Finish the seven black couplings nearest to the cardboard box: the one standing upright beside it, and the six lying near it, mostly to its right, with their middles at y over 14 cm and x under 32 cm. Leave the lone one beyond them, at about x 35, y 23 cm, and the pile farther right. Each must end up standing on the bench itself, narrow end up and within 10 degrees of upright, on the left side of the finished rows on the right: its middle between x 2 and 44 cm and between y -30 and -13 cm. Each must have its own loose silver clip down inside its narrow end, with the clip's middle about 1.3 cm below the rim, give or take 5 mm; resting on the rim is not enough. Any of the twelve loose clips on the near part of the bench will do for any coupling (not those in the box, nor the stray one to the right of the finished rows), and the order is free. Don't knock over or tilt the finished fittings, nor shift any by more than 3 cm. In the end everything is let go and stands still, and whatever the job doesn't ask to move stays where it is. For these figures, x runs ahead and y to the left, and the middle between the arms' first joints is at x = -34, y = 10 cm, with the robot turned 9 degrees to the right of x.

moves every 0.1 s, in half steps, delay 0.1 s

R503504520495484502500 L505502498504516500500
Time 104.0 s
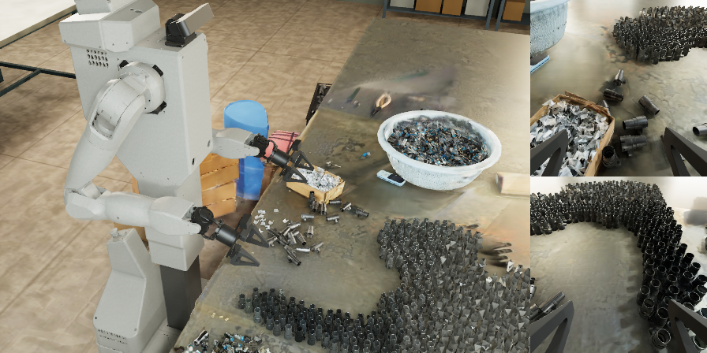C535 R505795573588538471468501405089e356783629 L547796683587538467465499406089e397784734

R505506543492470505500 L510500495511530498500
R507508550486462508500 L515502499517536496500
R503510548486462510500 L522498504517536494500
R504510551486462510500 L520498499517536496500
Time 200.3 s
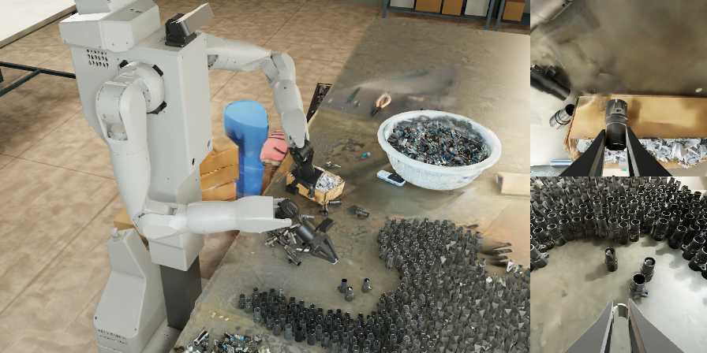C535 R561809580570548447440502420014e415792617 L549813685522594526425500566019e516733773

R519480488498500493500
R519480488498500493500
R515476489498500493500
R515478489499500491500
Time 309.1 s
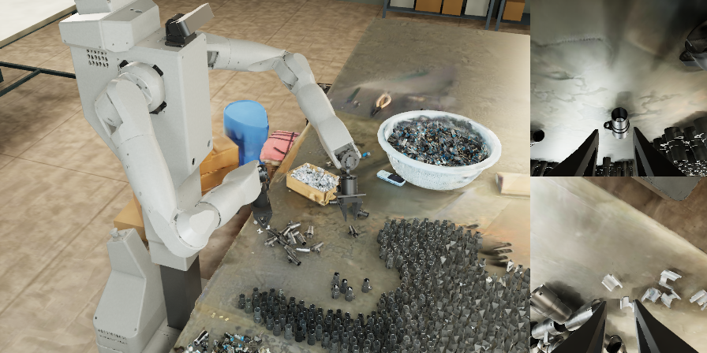C535 R504823642510599496486505599026e447756549 L581819645506591459599500515032e529726755

R502486511501492496500
R502484511501492498500
R500484511501492498500
R502486511501492496500
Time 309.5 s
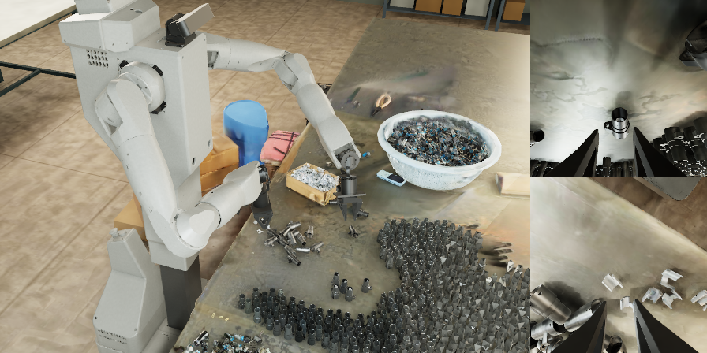C535 R504823642511599496485505599026e447756549 L581819645506591459599500515032e529726755

R503488508
R500492504
R501496503
hold
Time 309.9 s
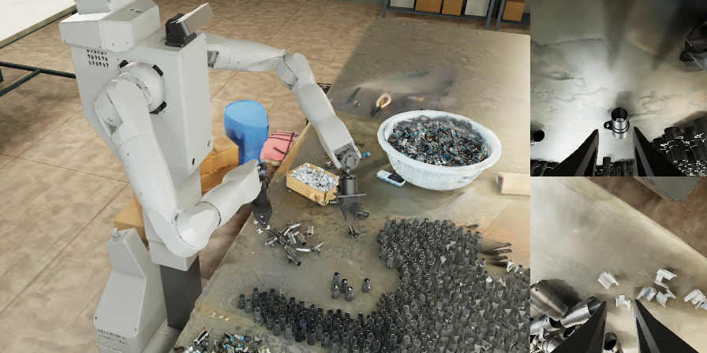C535 R504822643511599497483505598026e447756550 L581819645506591459599500515032e529726755

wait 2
R504506501500500500495 L504508491500496500500
R506514502498498499495 L508514484500494500500
R506520502500498500495 L506524479498494499500
R506524500 L498526476
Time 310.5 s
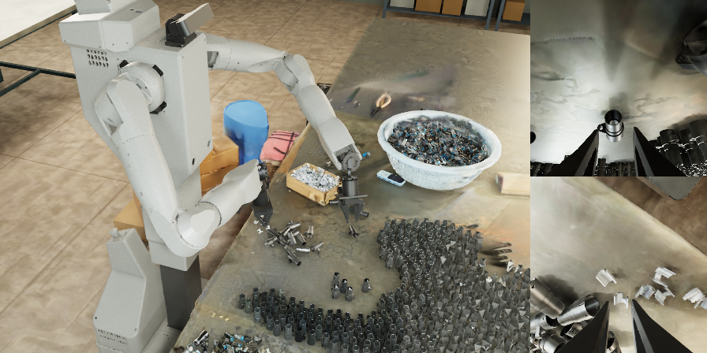C535 R505823644512599497482505598021e448756550 L582821644508591459598500518032e529727753

R507522498 L497530480
R503524499 L502530484
R499516502 L502516488
R498510499e493512508 L498506493
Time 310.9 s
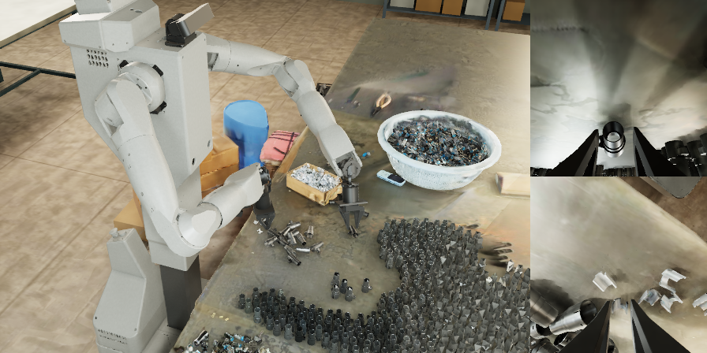C535 R506826644512599497482505598019e448757551 L583825641508590458598500519032e530730750

R498504499499500502495e492510505 L500500496500500500495
R496504499499500502495 L501498498500500500495
R498504499499500502494 L499498497500500500494
R498504499500500500495 L499500497500500500494
